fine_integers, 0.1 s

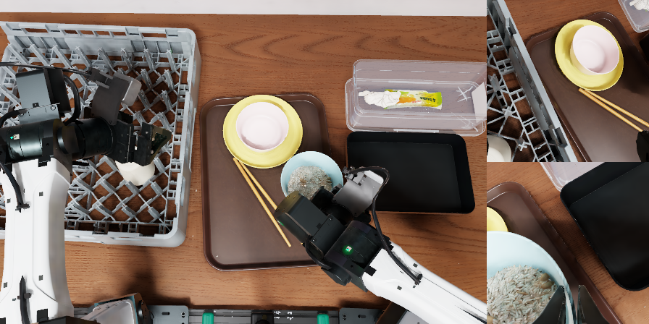R 247 -141 145, 70 -27 -67, -49 -85 -17, 7. L 329 213 246, 45 -53 -71, -46 -83 33, 90. Camera 44 39 902, 32 1 -95, 1 -100 0
24693,-14080,14468,26940,-8321,12563,699,32948,21339,24645,24912,-4765,8057,8980

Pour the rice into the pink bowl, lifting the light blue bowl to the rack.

29967,-12580,18415,27661,-4713,11453,0,32949,21338,24642,24909,-4777,8052,9017
